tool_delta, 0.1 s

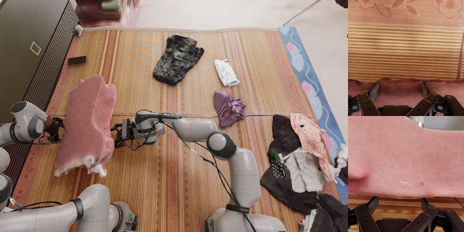R -388 1039 362, -98 19 -10, -9 3 100, 89. L -679 1063 388, 3 100 -1, -6 1 100, 89. Camera 1134, 1 90 44, 100 -2 0

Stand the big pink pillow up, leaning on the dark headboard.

R518503505499498500499 L489501517499492500499
